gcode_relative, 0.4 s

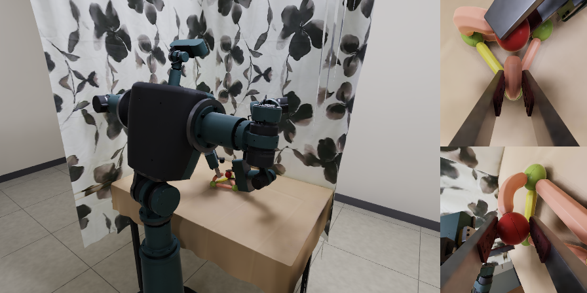R 370 13 67, 18 92 -34, -5 -34 -94, 33. L 334 52 70, 21 -26 -94, -72 -69 3, 16. Camera -573 -728 656, 72 61 -34, 65 -76 0

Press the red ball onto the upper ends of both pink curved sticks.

T1 G91 G1 X-1.4 Y3.4 Z0.1 A-0.1 B-0.1 C-2.8 S21.1
T2 G91 G1 X2.1 Y1.6 Z-0.9 A1.2 B0.8 C1.6 S1.6
